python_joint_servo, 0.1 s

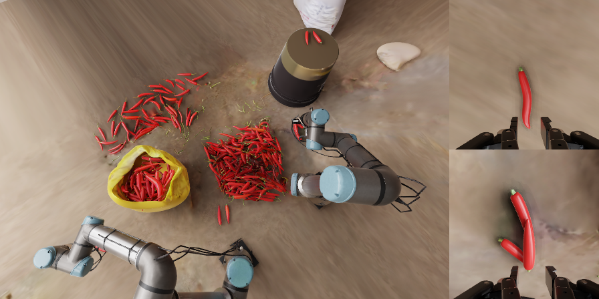R joints 47 -99 145 -157 -88 -8, 381 -467 96, 27 -22 -94, 58 82 -2, 37. L joints 126 -49 72 -113 -90 8, 516 845 78, 0 0 -100, -47 88 0, 32. Camera 200 232 1328, 24 -19 -95, -61 -79 0
right.servo_j([0.814, -1.720, 2.534, -2.734, -1.541, -0.137])
right.gripper.move(0.037)
left.servo_j([2.206, -0.857, 1.258, -1.971, -1.570, 0.148])
left.gripper.move(0.032)

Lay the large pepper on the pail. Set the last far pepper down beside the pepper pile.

right.servo_j([0.934, -1.619, 2.539, -2.844, -1.706, -0.060])
left.servo_j([2.208, -0.863, 1.316, -2.023, -1.569, 0.150])
